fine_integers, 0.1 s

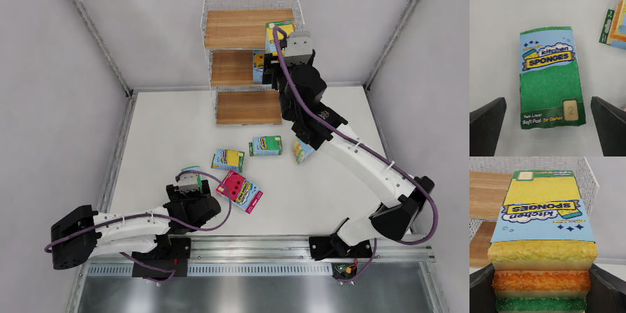R 393 -92 468, 99 6 9, 5 -100 3, 67. L 196 206 78, 91 17 -37, 17 -98 -4, 85. Camera -158 15 939, 49 3 -87, 0 -100 -4
39259,-9242,46803,-21017,-886,-23038,6702,19634,20558,7823,-24922,-1767,-16771,8487

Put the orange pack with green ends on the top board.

40092,-9584,46744,-21621,-371,-22868,2742,20123,20616,9218,-24215,-2718,-17444,8620
